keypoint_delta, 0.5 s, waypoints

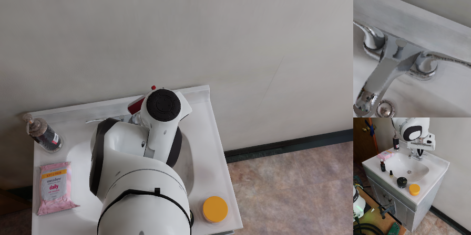R -76 829 380, -14 95 28, 83 -4 56, 0. Camera 949, 0 89 45, 100 0 0

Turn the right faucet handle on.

R476516588512484551518486535
